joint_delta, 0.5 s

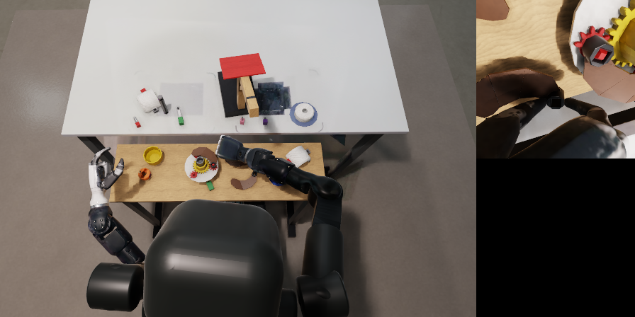R joints -54 -19 74 23 -60 -8 2, 482 23 -32, 38 10 -92, 18 97 18, 18, tips -1 92 167, 6 135 172, -6 102 117, -26 105 118, -44 107 116. L joints -4 3 48 -12 0 4 -32, 385 370 144, 78 -59 22, 57 81 14, 47, tips -6 73 182, -5 140 187, 9 98 122, 27 101 123, 45 104 119. Camera 12 -37 1085, 37 1 -93, 4 -100 0

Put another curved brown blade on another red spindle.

R469477437342657627742482 L500500500500500500500505t500501500i500499500
